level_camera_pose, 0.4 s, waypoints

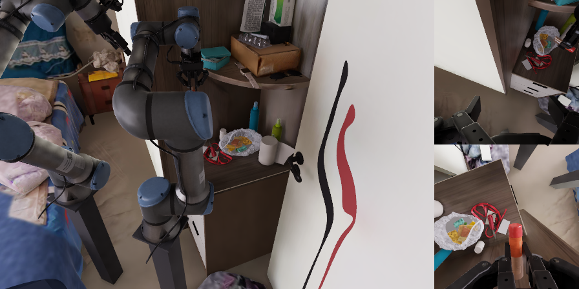R -98 561 1063, 1 100 0, -100 1 -8, 17. L -355 393 1065, 36 87 34, 69 0 -73, 88. Camera 957, 0 62 78, 100 0 0
R475640516501600500400501492017 L411598516536587534569500427088

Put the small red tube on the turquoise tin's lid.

R481610518501600500402501481000 L411598516536587534569500427087
